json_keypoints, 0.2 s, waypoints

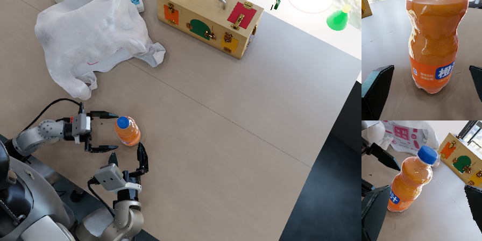R 234 -85 150, 67 72 -20, 71 -53 46, 78. L 256 3 63, 69 -69 -20, -71 -70 -1, 82. Camera 188 -305 971, 22 20 -95, 66 -75 0
{"right": {"points": [154.1, -171.4, 173.7, 199.4, -59.1, 127.5, 268.8, -111.1, 172.5]}, "left": {"points": [173.5, 86.2, 87.9, 220.1, -33.1, 63.0, 292.6, 38.9, 63.8]}}

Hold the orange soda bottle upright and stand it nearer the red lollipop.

{"right": {"points": [153.7, -174.6, 209.5, 209.9, -74.4, 150.9, 259.3, -102.6, 227.0]}, "left": {"points": [193.6, 65.6, 78.2, 238.5, -53.8, 50.7, 311.8, 17.5, 50.9]}}
